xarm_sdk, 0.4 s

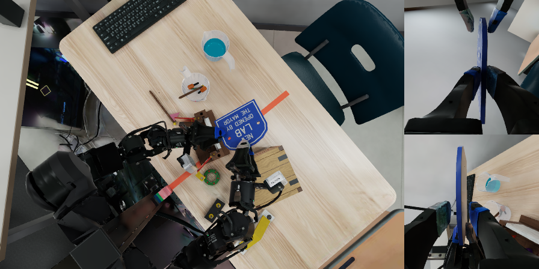R 351 -26 328, 68 66 -31, 12 -52 -85, 19. L 328 25 293, 73 -53 43, 12 -53 -84, 5. Camera 251 21 1074, 4 5 -100, 78 -62 0
right.set_servo_cartesian([350.6, -26.2, 328.5, -109.9, -25.8, -37.0])
right.set_gripper_position(174)
left.set_servo_cartesian([327.5, 25.2, 292.6, -62.7, -18.7, -135.1])
left.set_gripper_position(46)

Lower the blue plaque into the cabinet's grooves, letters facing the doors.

right.set_servo_cartesian([352.0, -26.3, 328.5, -109.9, -25.8, -37.0])
right.set_gripper_position(0)
left.set_servo_cartesian([328.0, 26.0, 293.1, -62.7, -18.6, -134.9])
left.set_gripper_position(0)
